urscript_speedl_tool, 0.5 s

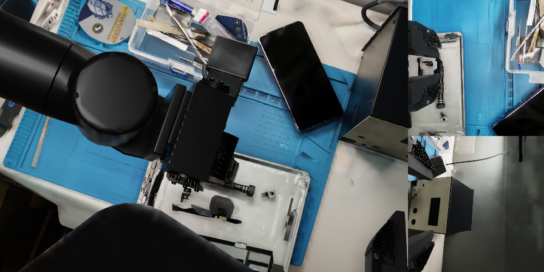R 265 627 32, 16 27 95, 99 -2 -16, 82. L -8 780 103, -2 100 0, 95 2 -32, 29. Camera 838, 0 98 18, 100 0 0

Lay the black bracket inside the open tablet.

speedl(in_tool([0.000, 0.000, 0.000, 0.00, 0.00, 0.00]), a=5) # right
rq_move(0) # right
speedl(in_tool([-0.021, 0.048, 0.008, -0.02, 0.00, 0.00]), a=5) # left
rq_move(173) # left
